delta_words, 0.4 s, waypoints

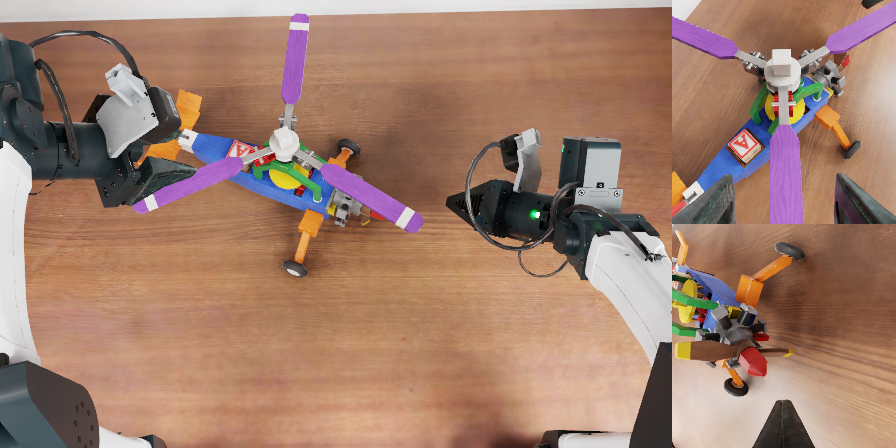R 155 775 327, -72 56 40, 66 74 13, 0. L -185 634 330, 69 65 33, 41 3 -91, 49. Camera 904, -1 93 36, 100 1 0

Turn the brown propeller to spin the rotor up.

R left 35 down 50 away 18 tipnear 11 cw 3 tipleft 22 L right 1 up 1 tipaway 0 open 1
